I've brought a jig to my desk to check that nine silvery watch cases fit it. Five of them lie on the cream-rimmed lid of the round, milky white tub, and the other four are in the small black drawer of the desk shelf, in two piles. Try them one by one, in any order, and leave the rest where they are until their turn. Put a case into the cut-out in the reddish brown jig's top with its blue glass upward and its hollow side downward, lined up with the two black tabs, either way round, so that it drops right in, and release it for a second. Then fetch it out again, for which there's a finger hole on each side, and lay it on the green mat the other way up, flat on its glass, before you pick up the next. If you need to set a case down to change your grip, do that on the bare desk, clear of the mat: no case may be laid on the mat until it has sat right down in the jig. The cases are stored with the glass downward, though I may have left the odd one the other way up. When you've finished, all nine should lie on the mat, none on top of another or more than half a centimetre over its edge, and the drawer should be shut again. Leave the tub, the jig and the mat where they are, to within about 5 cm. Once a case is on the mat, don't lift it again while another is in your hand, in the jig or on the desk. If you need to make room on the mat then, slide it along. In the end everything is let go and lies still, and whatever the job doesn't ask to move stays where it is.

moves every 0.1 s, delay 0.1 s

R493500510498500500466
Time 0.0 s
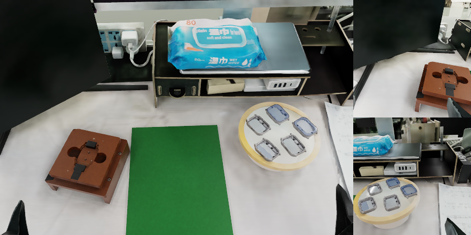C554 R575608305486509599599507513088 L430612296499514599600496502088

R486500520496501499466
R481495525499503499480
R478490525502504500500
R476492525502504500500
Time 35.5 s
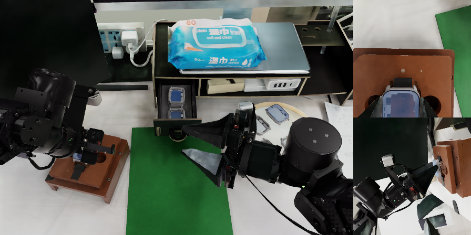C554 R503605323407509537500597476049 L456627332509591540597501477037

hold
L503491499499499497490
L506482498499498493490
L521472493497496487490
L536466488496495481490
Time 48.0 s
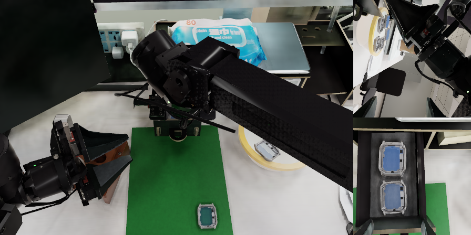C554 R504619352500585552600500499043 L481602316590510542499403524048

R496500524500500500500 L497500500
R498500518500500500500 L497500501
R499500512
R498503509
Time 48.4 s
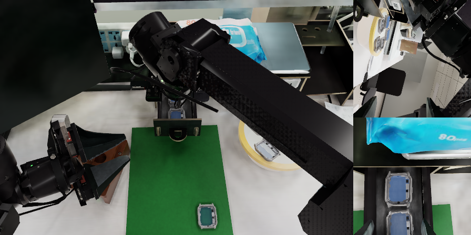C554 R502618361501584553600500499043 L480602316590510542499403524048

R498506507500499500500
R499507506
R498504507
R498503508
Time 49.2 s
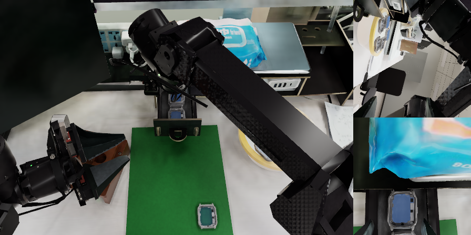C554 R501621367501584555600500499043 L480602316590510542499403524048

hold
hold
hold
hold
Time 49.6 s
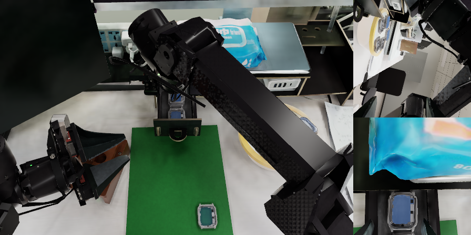C554 R501621367501584555600499499043 L480602316590510542499403524048

hold
R500506500498500500500
R500511500497500500500
R500514499496500501500
R500513499496500501500
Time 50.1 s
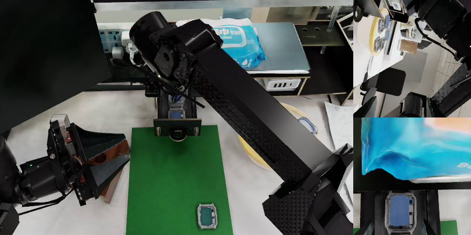C554 R501624367502585553600499499043 L480602316590510542499403524048

R500510500497501501500
R499507500
R499505499
R498503499
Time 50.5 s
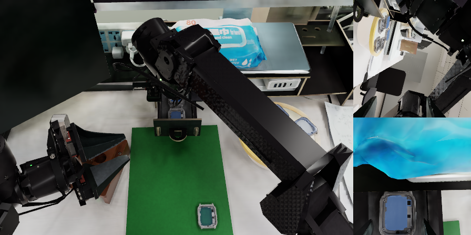C554 R502628367502586550600498499043 L480602316590510542499403524048

R498504499
R498506499
R499507500
R498502500
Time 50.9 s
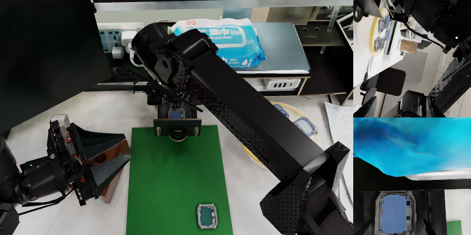C554 R502632367504588548600497498043 L480602316590510542499403524048

R497494503503500503500
R497493503502500503500
R497494501
R497494501
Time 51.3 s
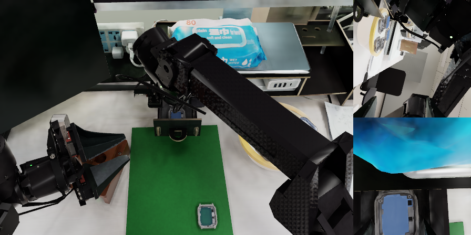C554 R502633367503587549600498498043 L480602316590510542499403524048

R497494501
R498495500
R499498499
hold
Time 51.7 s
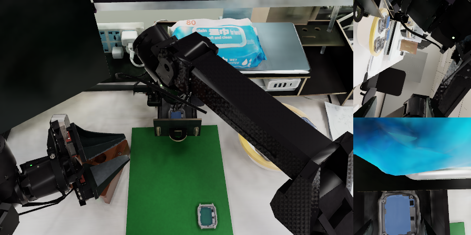C554 R502631367502587549600499499043 L480602316590510542499403524048

hold
hold
hold
R500499500500500500486
R500500500500500500486
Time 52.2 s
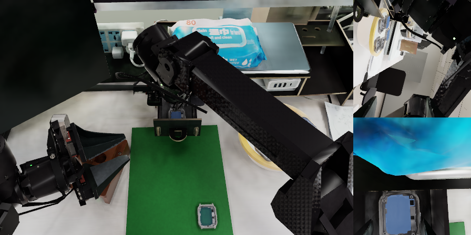C554 R502631367501587550600499498040 L480602316590510542499403524048

R500500500500500500492
R501501500500500500492
R500501500500500500492
R499492499 L505500499
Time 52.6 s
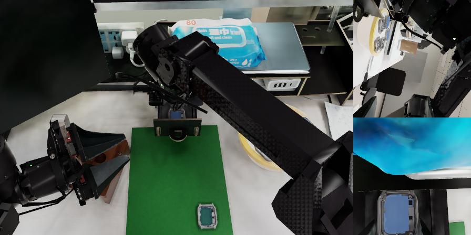C554 R502631367501587550600500498037 L480602316590510542499403524048

R498483497 L509500499
R500480493500500499490 L511500500
R503484489499500497490 L510499502
R504481481500501504490 L509499503
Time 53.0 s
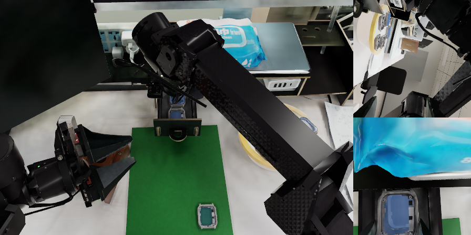C554 R501624366500586551600501498037 L483603315591510541500403524048

R508481472499501510490 L508499503
R503476476503501516490 L507499502
R502480477503502516490 L506498502
R504490471500502515490 L506498502
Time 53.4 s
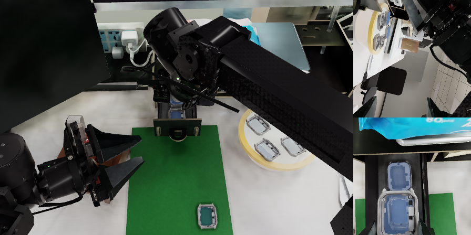C554 R504616355491587549599512498036 L486603316591510541500403524048

R505491468499501515490 L506498502
R502491481501501511490 L504499502
R501492480500501513490 L505499502
R504495472499501516490 L508498502
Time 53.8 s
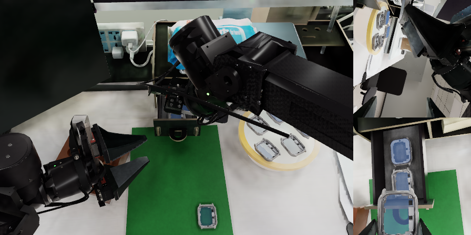C554 R507612344478585548596528495036 L488603316591510541500403524048

R503493474499501514490 L507498502
R501490478500502517490 L507498502
R501494474499502520490 L509499502
R501494474498502523490 L511498502
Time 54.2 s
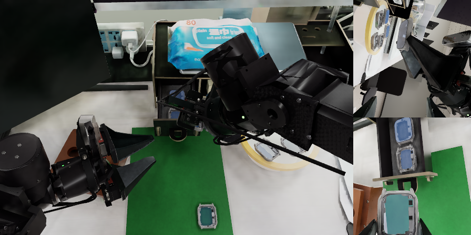C554 R509610333463580547589546492036 L492603316591510541500403524048

R498492478499501524490 L510498502
R497493482499501523490 L509498502
R496494485499502523490 L508498502
R495494488499502524490 L508498502
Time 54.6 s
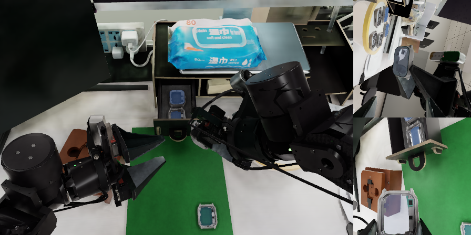C554 R511607324443568546572568487036 L496603316591511541500403524048

R495494489499501524490 L508498502
R494494491499501524490 L508498502
R494493492499501524490 L507498502
R494493492499501524490 L507498502
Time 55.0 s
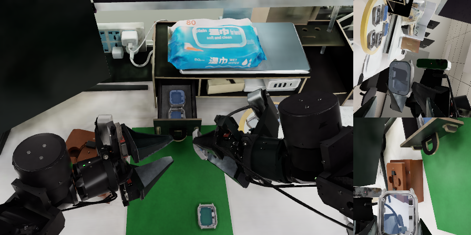C554 R510606319427551546549585482036 L499603316591511541500403524048

R493492492500501524490 L508498502
R492492493500501522490 L507498502
R492492495500501519490 L506498502
R492493496500501517490 L505498502
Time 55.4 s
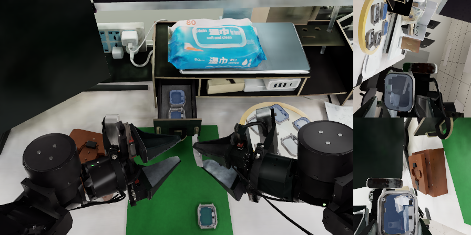C554 R508605316417531547523595478036 L502603316591511541501403524048

R494497497500500510490 L503498502
R494497498500500509490 L500498502
R492499499500500511490 L500498502
R492500498500500511490 L500498502
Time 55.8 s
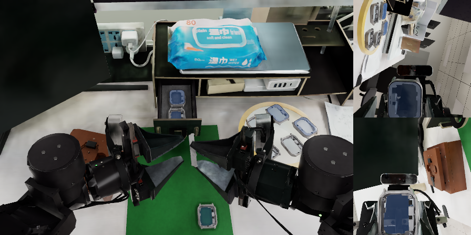C554 R506603315414519548509597477036 L503603316591511541501403524048

R495498499501500507490 L500497502
R498498500501500503490 L500498501
hold
R500503500
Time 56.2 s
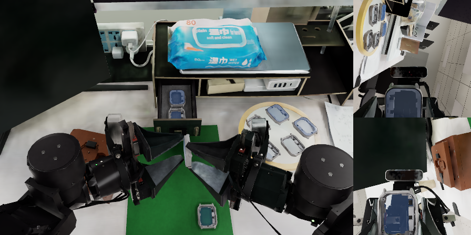C554 R504602314413513548501597476036 L503603317590510542500403524048

R500503501
R500503500
hold
hold
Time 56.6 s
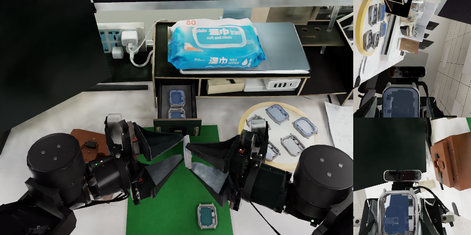C554 R504603314413513548501597476036 L503603317590510542500403524048

hold
hold
R497500501
R494500501
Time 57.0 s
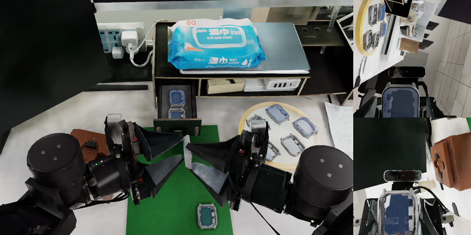C554 R504603314413513548501597476036 L503603317590510542500403524048

R495498501
R498497501
R499498501 L500500500501500499481
L500500500501500499481
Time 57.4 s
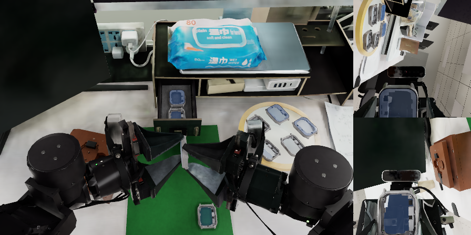C554 R503603315413513548502597476036 L503603317590510542500403524044

L500500500500500500489
L500500500500500500492
L500500500500500500493
L500500500500500500493
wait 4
R502500500500500500514
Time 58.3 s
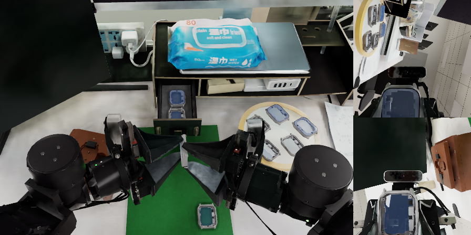C554 R503603315413513548501597477036 L502603317590510543499403524037

R503500501500500500513
R503500501500500501509 L492501500501501503490
L484501501501501505490
L474508505502503510490
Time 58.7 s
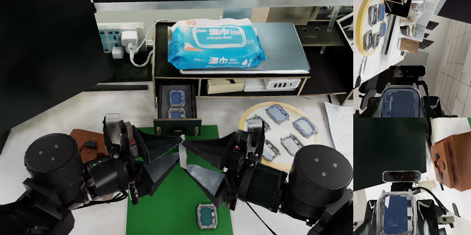C554 R503603315413513548501597476048 L501602317590511542501403523036

L469515508503504515490
L474516507503504514490
L475517506503505514490
L472519508503505515490
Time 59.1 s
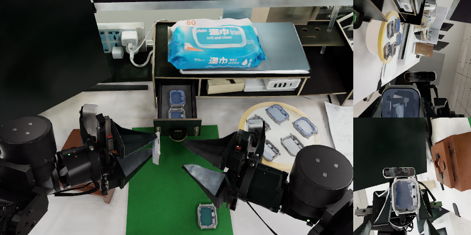C554 R503603315413512548501597476048 L490606320589523540516403519036

L473519508502504514490
L474522507502505516490
L472523508503507518490
L481516504502505512490
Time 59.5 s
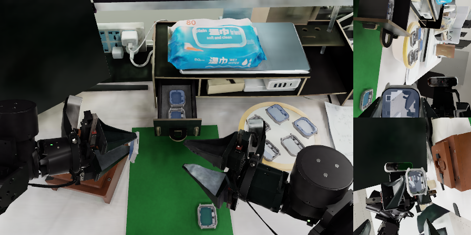C554 R503603315413512548501597477048 L480611324584538538536408514036

L484516501501505513490
L482516504502506516490
L477518507504505520490
L478519504503505521490
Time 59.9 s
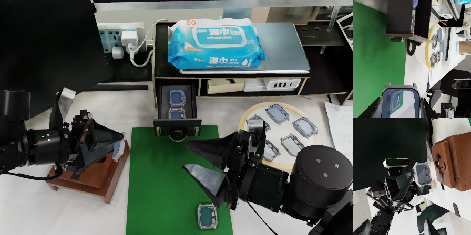C554 R503603315413512548501597477048 L473615327578552534553415508036

L481517503503506522490
L483516502503506522490
L485515501503505521490
L488513500503505521490
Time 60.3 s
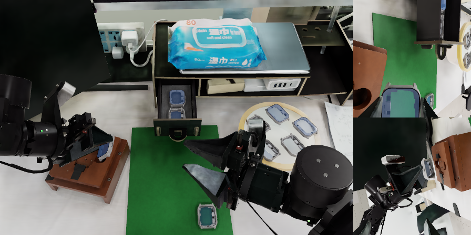C554 R503603315413512548501597477048 L466620329564569533574432500036

L489511500503505521490
L488510500503505522490
L488510500503505522490
L489510499503505522490
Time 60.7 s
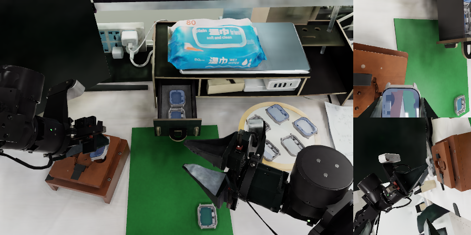C554 R503603315413512548501597477048 L463622330546582534588454491036

L489509499503505521490
L489508500503505521490
L488508500503504522490
L488508500503504522490
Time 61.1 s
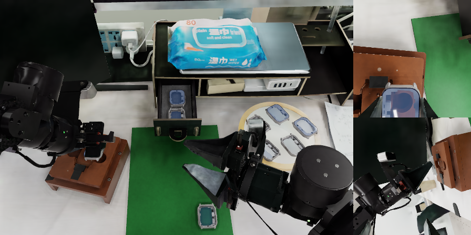C554 R503603315413512548501597477048 L461624331526590536596479483036

L488508499502504518490
L489507499502503515490
L489507499500501509490
L490508499499500505490
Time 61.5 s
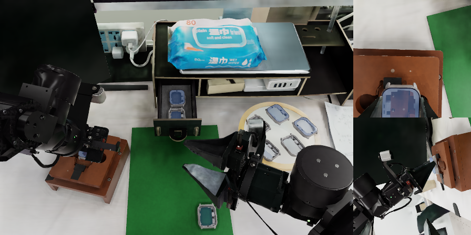C554 R503603315413512548501597477048 L459626332510592539597499477036

L491507500
L494505499
L496503498
L496504498
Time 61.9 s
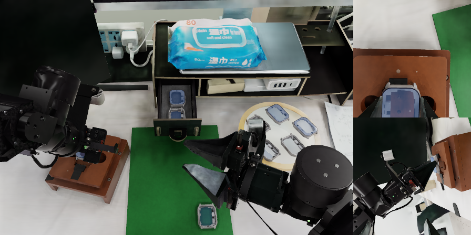C554 R503603315413512548501597477048 L457627332508592539597501477036

L496504498
L497503498
L497503497
L498502497
L499501498
hold
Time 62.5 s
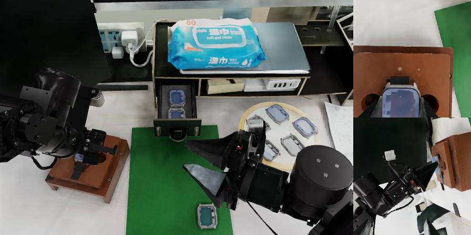C554 R503603315413512548501597477048 L457628331507592537597501477036

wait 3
L499501501
L499502501
L499504501
L500506501
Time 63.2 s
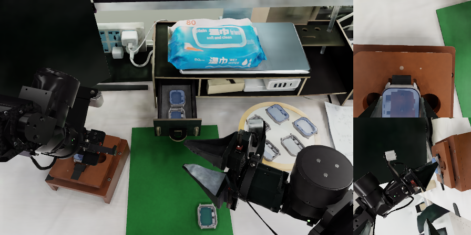C554 R503603315413512548501597477048 L456628331507593537597502478036

L500507501
L501507501
L501504501
L501502501
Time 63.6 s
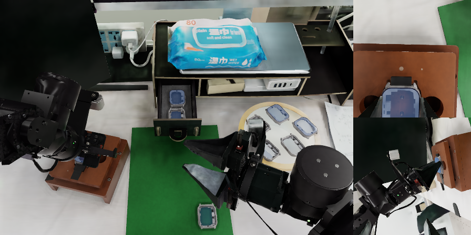C554 R503603315413512548501597477048 L456630331507593537597502478036

hold
hold
L500500501500500499514
L500500501500500499513
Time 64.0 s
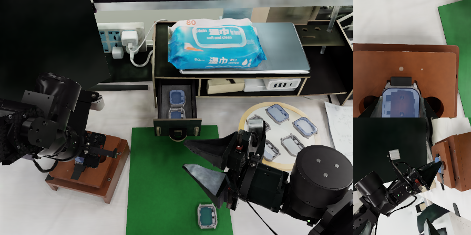C554 R503603315413512548501597477048 L456630331507593537597502478038

L501500501500500500509
L501501502
hold
L501499501
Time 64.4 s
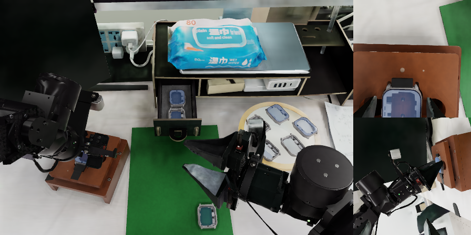C554 R503603315413512548501597477048 L456631331507593537597502478048

L501498501
L500498501
hold
hold
hold
